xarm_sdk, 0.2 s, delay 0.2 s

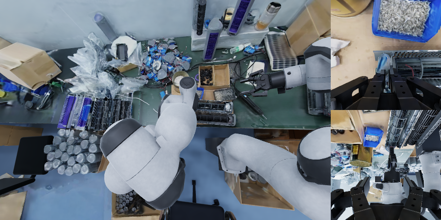R 330 -264 267, -1 86 -50, -100 -1 1, 54. L 302 15 80, 0 -5 -100, -10 -99 5, 5. Camera 47 31 939, 22 18 -96, 4 -98 -17
right.set_servo_cartesian([330.2, -263.9, 266.7, 178.8, 59.7, -90.7])
right.set_gripper_position(543)
left.set_servo_cartesian([301.6, 15.5, 79.7, 177.0, -0.3, -5.6])
left.set_gripper_position(46)

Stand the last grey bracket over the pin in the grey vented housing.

right.set_gripper_position(542)
left.set_servo_cartesian([299.7, 11.2, 77.4, 175.4, 0.5, -5.1])
left.set_gripper_position(5)
